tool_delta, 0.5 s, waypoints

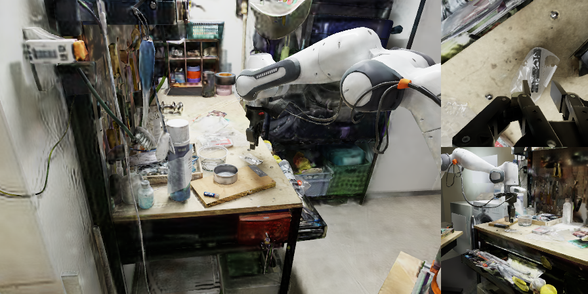R 137 496 1035, 1 100 1, -43 1 -90, 32. Camera 564, 0 44 90, 100 -1 0

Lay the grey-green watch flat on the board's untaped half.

R504502499499500498501
